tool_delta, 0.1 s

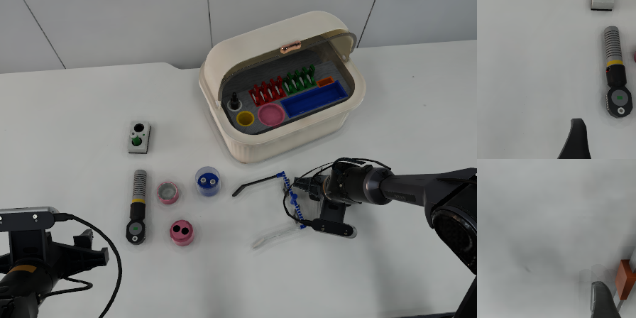R 202 866 336, 9 95 30, -98 2 21, 36. L -276 653 175, -5 76 65, 100 0 7, 59. Camera 896, 0 90 44, 100 0 0

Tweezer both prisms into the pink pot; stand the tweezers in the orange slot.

R499505509497499501501 L500500500500500500501
